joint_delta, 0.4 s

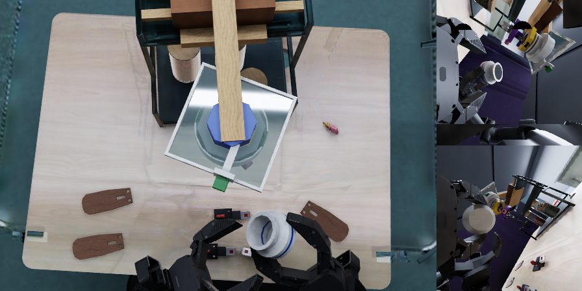R joints 23 -39 37 -89 -142 48 40, 220 -35 217, 62 74 27, -53 65 -55, 84. L joints 20 20 -42 -72 47 -54 -55, 191 -17 202, 50 -80 34, -84 -35 42, 108. Camera 167 53 1206, 20 1 -98, 6 -100 0

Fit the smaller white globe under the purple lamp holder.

R501500500500500500500486 L482488490480482534533499
